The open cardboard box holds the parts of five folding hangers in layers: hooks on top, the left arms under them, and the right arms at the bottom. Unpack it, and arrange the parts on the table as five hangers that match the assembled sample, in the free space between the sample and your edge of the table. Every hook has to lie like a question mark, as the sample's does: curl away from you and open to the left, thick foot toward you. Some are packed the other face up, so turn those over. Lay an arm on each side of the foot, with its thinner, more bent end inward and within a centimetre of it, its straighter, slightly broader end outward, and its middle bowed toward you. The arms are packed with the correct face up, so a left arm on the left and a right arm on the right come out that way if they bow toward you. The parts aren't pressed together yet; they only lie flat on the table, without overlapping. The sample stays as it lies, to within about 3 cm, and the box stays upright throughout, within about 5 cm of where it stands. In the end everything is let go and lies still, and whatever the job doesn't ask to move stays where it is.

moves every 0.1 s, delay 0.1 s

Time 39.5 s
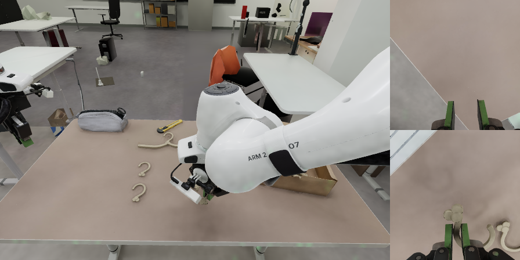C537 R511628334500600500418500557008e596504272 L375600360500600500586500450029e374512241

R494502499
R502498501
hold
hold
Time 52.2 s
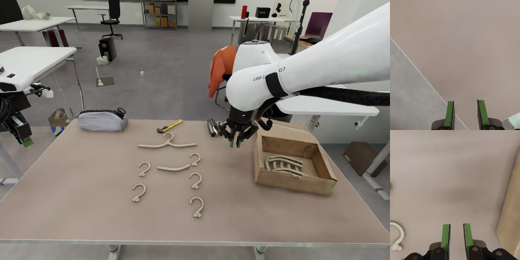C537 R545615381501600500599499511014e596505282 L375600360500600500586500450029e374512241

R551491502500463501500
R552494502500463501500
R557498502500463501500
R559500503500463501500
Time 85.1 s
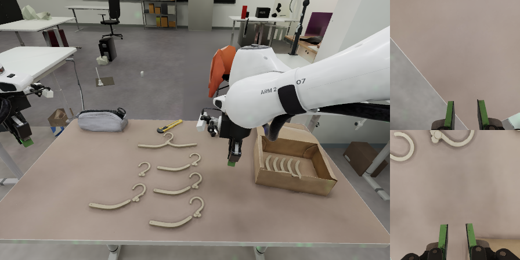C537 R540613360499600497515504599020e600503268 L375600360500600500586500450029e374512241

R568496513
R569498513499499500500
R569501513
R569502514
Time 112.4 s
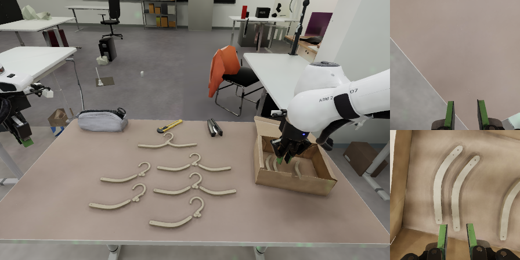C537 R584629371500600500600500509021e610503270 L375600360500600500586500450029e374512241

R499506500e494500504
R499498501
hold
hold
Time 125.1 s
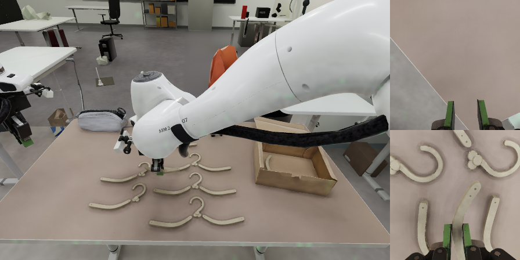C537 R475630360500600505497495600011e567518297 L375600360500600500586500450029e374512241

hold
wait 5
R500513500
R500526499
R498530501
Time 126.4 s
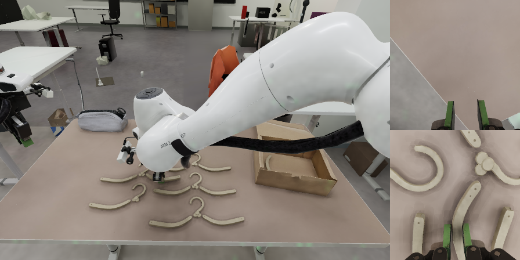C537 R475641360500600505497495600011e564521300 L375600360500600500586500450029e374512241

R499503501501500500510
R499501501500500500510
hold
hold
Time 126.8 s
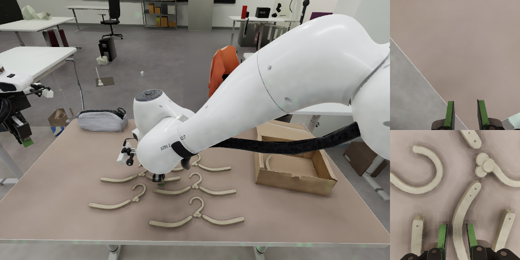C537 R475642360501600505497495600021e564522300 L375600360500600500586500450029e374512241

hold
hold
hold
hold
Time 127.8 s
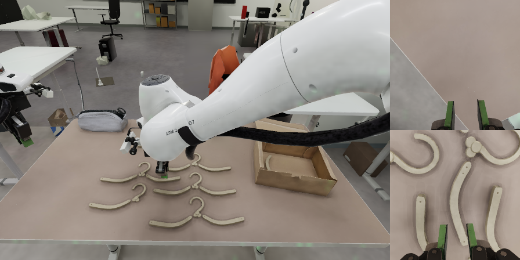C537 R486630361499600503509497600021e573515294 L375600360500600500586500450029e374512241

R567480506496525505500
R567482504496528506500
R568482504495531506500
R568482505494533506500
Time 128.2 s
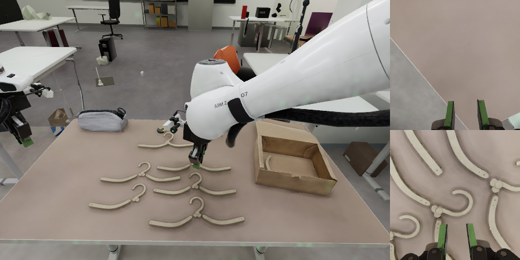C537 R514622364492600498548506587021e590507284 L375600360500600500586500450029e374512241

R566482505494534505500
R567483505494534505500
R567483505494534505500
R569487505495532505500
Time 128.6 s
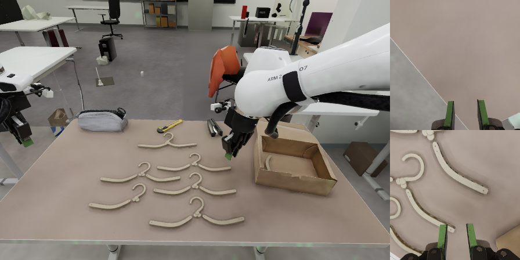C537 R542614367482598495584518551021e603504273 L375600360500600500586500450029e374512241

R569491505495529505500
R568500505496525504500
R568504506496522504500
R551525504497516502500
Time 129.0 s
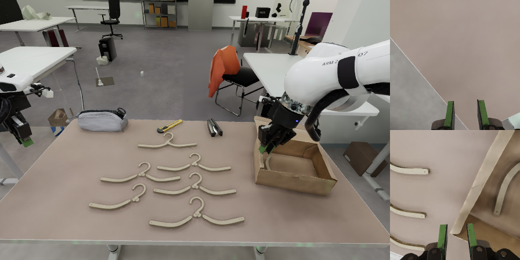C537 R570613370474596498595526514021e611503266 L375600360500600500586500450029e374512241

R535541502498509501500
R512549501500503500500
R503542503
R498520501
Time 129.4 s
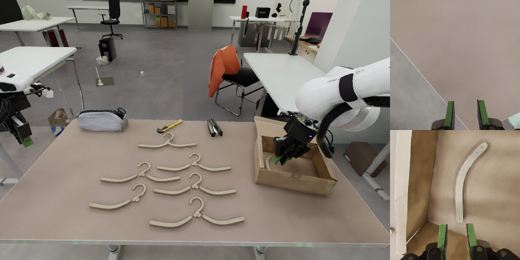C537 R579629371472596498596528506021e610503270 L375600360500600500586500450029e374512241

R500506500
R501497500
R501499499
hold
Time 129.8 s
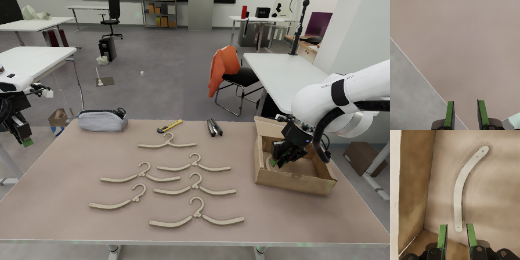C537 R579630371472596498596528506021e609503273 L375600360500600500586500450029e374512241

hold
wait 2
R498511500
R495521500
R493524500
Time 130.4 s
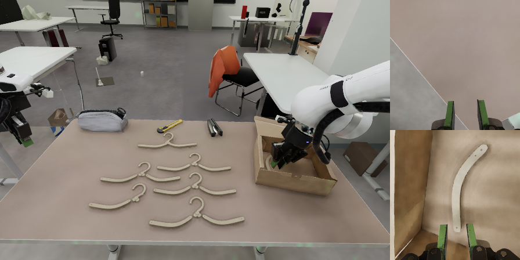C537 R579635370473596498596527506021e608504275 L375600360500600500586500450029e374512241

R493518502
R495508501
R497506500
R498503500500501500478
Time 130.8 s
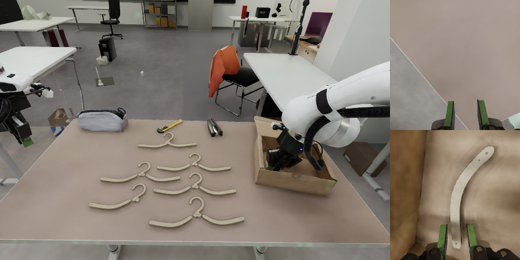C537 R577640370473596498596527506021e606504279 L375600360500600500586500450029e374512241

R498502500500501500478
R498501501500500500481
R499501500500500500489
R499501501500500500490
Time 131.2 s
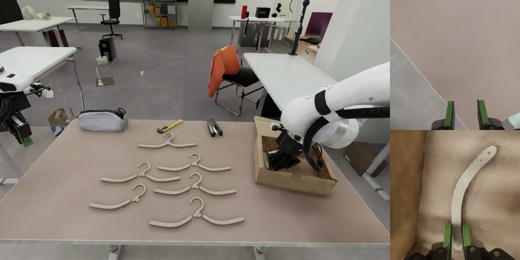C537 R577640370473596498596527506010e606504278 L375600360500600500586500450029e374512241

R499500501500500500490
R499485501
R499470500
R499447498500497500490
R500436496500495500490
R484445491499489500490
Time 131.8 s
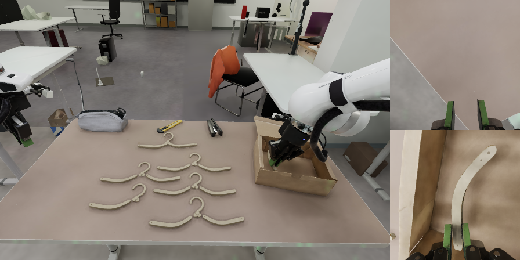C537 R576622371472596499596528510010e610503270 L375600360500600500586500450029e374512241

R469460485499484499490
R450484480499476499490
R443494477500471499490
R439501475499468500490
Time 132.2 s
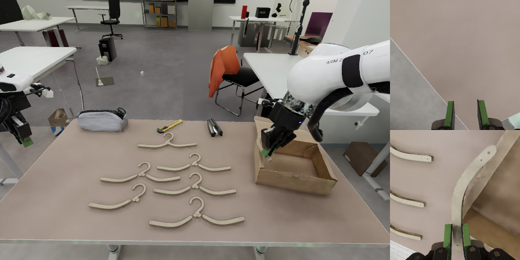C537 R558612363476596489587527541010e610503266 L375600360500600500586500450029e374512241

R439502477499466500490
R441506478499463500490
R441510478499462500490
R441516478499463500490
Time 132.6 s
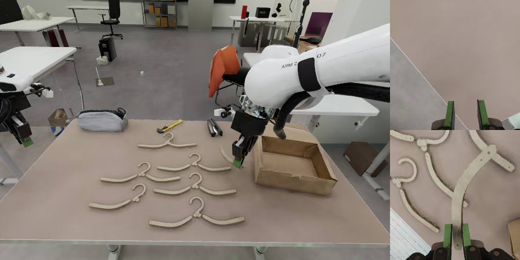C537 R532615353485596478554527580010e601504275 L375600360500600500586500450029e374512241

R442517479499464500490
R442517479499466500490
R443517480500467500490
R443517480500471500490
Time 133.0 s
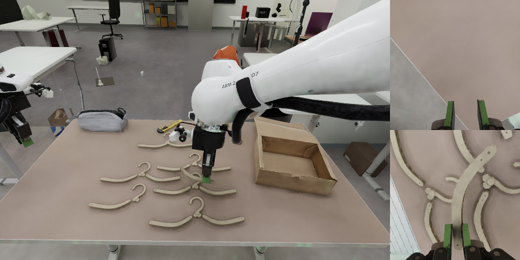C537 R507623343498596473506527596010e586508285 L375600360500600500586500450029e374512241

R443517480500475499490
R453514484500483499490
R461510488500489499490
R483503496500495499490
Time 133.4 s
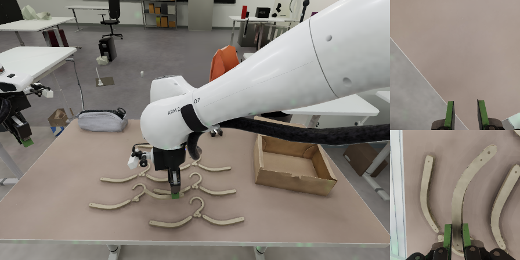C537 R486630336505596473480527594010e573513291 L375600360500600500586500450029e374512241

R496499500
R504497503
R503497502
R503498500
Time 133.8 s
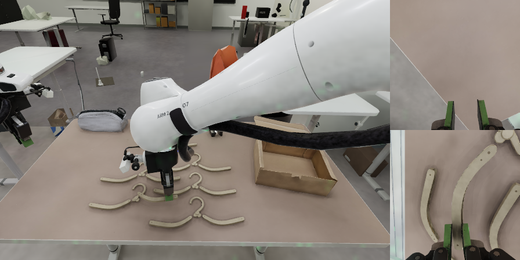C537 R485630336506596473479528594010e570515293 L375600360500600500586500450029e374512241

R502499500
hold
hold
hold
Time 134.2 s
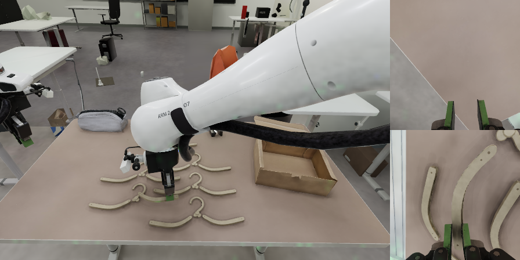C537 R485630335507596473479528594010e570515293 L375600360500600500586500450029e374512241

R499511504
R499524506
R499528503
R500522498
R500509495
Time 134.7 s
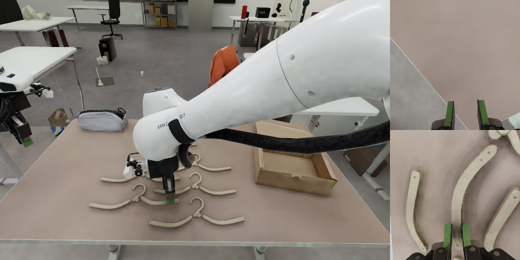C537 R485639337507596473479528594010e568517295 L375600360500600500586500450029e374512241

R500506496
R499504498500500501514
R499502499500500501510
R499501499500500501510
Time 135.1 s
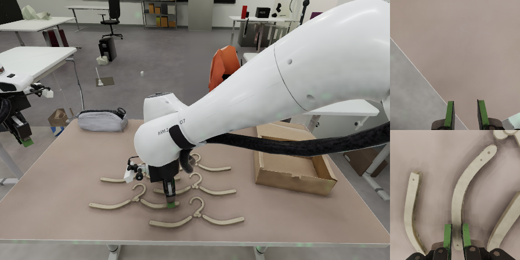C537 R485641336507596474478527594017e568517295 L375600360500600500586500450029e374512241

hold
hold
hold
hold
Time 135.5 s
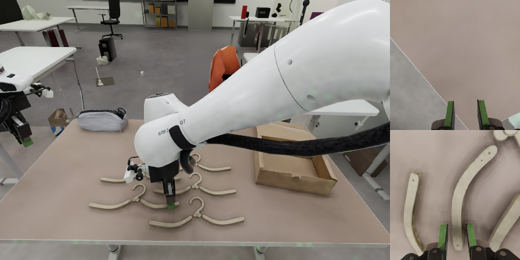C537 R485641336506596474478527594020e568517295 L375600360500600500586500450029e374512241

R498485504
R498470508
R498450516501513498540
R499444522503525496540
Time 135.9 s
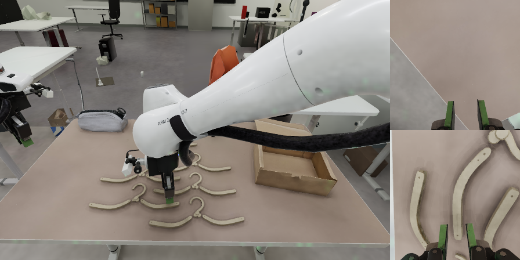C537 R484630339504596474486526595022e571515293 L375600360500600500586500450029e374512241

R498449522504533496540
R498457519505537495540
R499466518505538495540
R499467518505538495533
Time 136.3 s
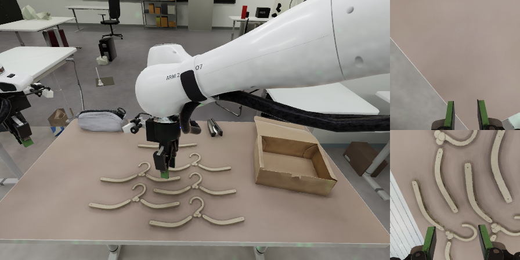C537 R484610348498598480538519591056e576512290 L375600360500600500586500450029e374512241

R499467517505538495525
R500467517506538494517
R499467517506538494508
R499466518506538494500
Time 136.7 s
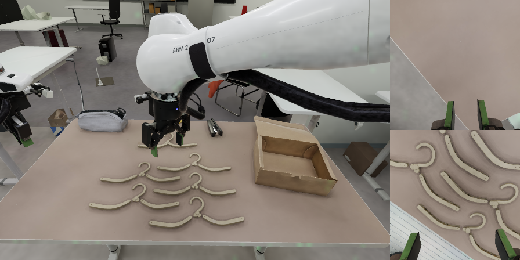C537 R483597355495599490582509556081e578510288 L375600360500600500586500450029e374512241

R500462521505538495500
R500459522505538495500
R499462521504529496500
R498468518503520496500
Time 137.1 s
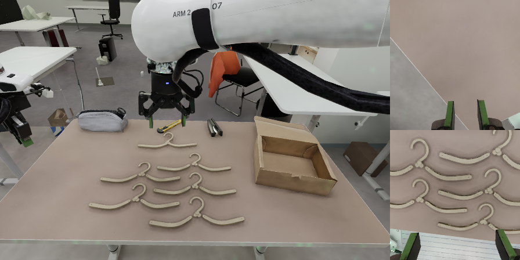C537 R483580364498600498600502508081e578511289 L375600360500600500586500450029e374512241

R498483510502509497500
R500495504
R500503500
R500501502
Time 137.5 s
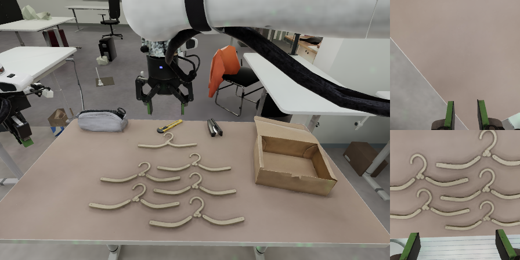C537 R483576366500600500600500501081e575512290 L375600360500600500586500450029e374512241

hold
hold
hold
hold
hold
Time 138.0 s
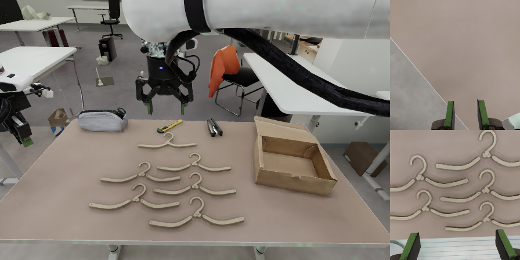C537 R483576366500600500600500500081e575512290 L375600360500600500586500450029e374512241

hold
hold
hold
hold
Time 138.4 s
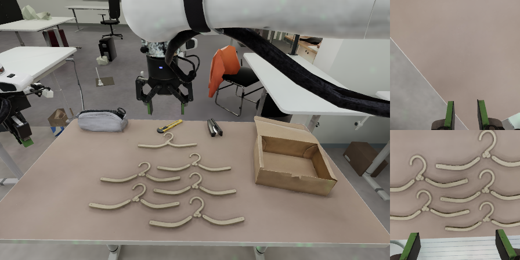C537 R483576366500600500600500500081e575512290 L375600360500600500586500450029e374512241

hold
hold
hold
hold
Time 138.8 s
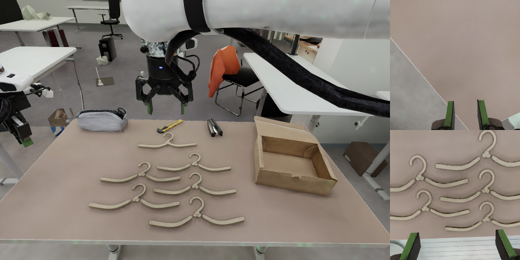C537 R483576366500600500600500500081e575512290 L375600360500600500586500450029e374512241

hold
hold
hold
hold
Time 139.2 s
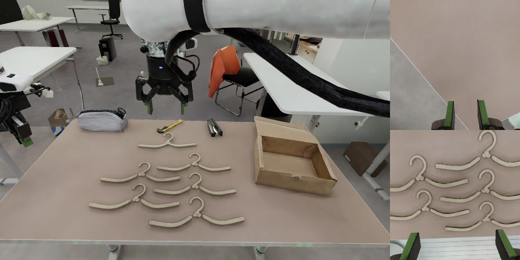C537 R483576366500600500600500500081e575512290 L375600360500600500586500450029e374512241

done
